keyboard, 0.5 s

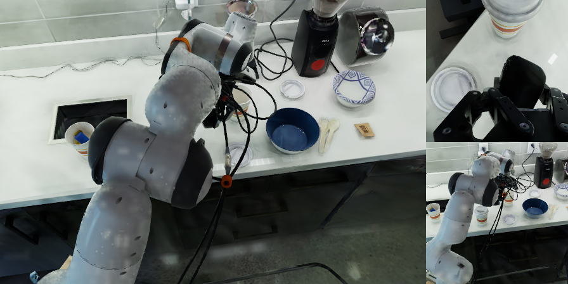R -9 868 641, -27 92 -29, -71 1 70, 50. Camera 972, 0 84 54, 100 0 0

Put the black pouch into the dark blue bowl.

> d128 r10 s1 i7 l7 x38
